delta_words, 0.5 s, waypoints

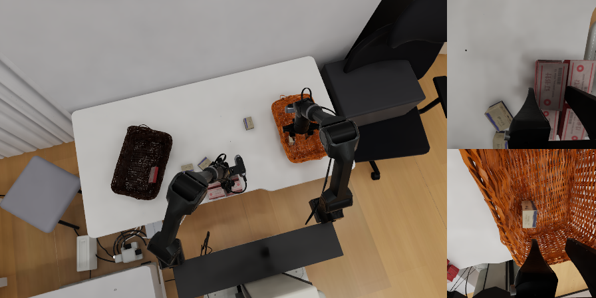R 319 1304 457, 13 98 -18, 99 -13 4, 43. L 17 1363 300, 16 98 15, 29 10 -95, 49. Camera 1428, 0 96 29, 100 0 0

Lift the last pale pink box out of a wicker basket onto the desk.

R right 0 tipaway 0 close 1 L left 6 up 28 near 2 tipnear 1 ccw 4 open 1
